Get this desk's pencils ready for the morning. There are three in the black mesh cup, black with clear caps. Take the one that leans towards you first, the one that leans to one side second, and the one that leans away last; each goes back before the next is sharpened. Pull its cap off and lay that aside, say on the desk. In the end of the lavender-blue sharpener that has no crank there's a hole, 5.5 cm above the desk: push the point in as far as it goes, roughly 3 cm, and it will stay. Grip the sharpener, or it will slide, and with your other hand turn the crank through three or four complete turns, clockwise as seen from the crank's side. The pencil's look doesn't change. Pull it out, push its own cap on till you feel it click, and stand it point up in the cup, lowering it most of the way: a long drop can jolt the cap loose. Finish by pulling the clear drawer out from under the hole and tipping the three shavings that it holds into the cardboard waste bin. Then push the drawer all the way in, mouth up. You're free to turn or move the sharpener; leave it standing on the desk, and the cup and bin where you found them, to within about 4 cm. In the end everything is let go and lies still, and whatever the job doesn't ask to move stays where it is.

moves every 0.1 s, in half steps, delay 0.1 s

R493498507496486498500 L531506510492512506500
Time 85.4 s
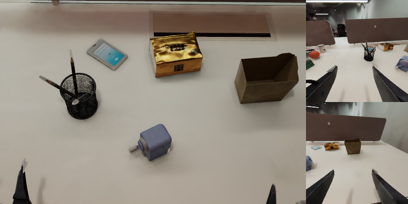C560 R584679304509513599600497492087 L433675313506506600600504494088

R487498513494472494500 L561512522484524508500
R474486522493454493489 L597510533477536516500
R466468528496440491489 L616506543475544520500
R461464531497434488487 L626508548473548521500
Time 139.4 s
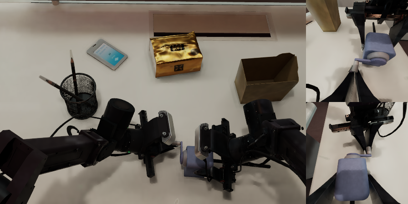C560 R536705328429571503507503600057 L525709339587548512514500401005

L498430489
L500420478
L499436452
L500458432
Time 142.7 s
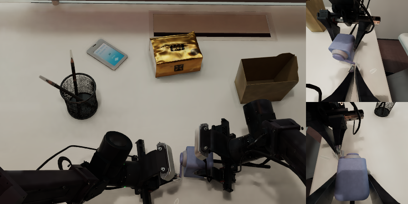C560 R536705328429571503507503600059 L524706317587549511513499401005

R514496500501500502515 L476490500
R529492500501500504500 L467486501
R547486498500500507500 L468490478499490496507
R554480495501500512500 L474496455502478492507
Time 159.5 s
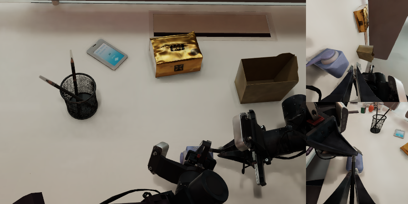C560 R547690328415552500502504600006 L538687329528544585520411540009

R495488503503498505529 L514494495497506492493
R495488503503498505529 L514496495497506492493
R498488504505500504521 L511494495498506494493
R504496507 L506494498
R504498507 L506494498
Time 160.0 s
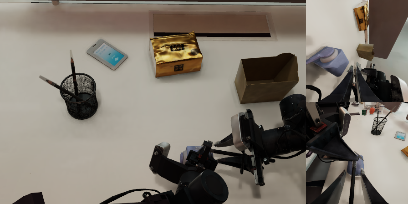C560 R546689327414550498500504600033 L539687329530545584520411540009

R504496507 L504494499
R506494508 L503496498
R506494508 L503496498
R506494508 L503496498
R524468508 L503494498
R542444505504504499500 L503496498
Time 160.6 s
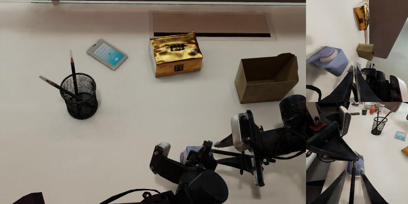C560 R546689327414550498500504600033 L540687329531544584520411540009

R554430502504506499500 L488488501
R555430499 L473480499
R535456498 L450464507500502500493
R518482498 L436454512502504503493
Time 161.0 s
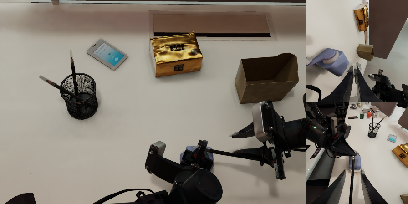C560 R554677328413550502504503600033 L536686329531545584520411540009

R507500500 L426438533509512520493
R507502503 L424428549514520534493
R508502504 L424420559517526546493
R508502504 L424420559517528551493
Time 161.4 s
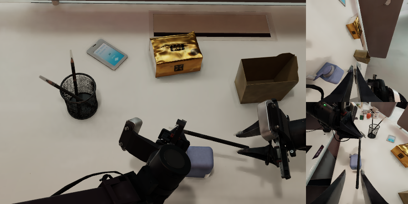C560 R555676327413549501503503600033 L522673336531544584533412533009

R508502504 L431420559518530555493
R508502504 L433418558519532557493
R508502504 L438426554520532559493
R507502503 L443432551520534559493
